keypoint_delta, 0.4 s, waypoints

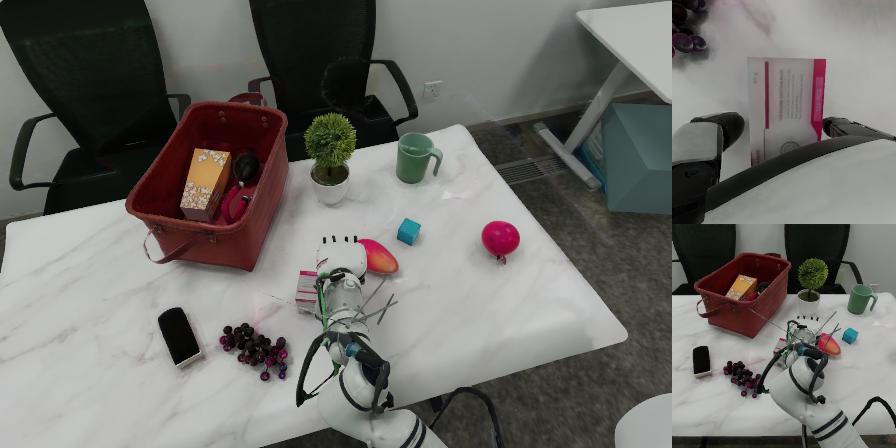R -19 708 347, -21 98 6, 9 -4 99, 78, tips 6 38 159, 3 141 168, -5 87 92, -23 87 84, -42 90 82. Camera 764, -1 81 59, 100 1 0

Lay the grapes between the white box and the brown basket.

R494466497502502485507499519t501495499i501505500
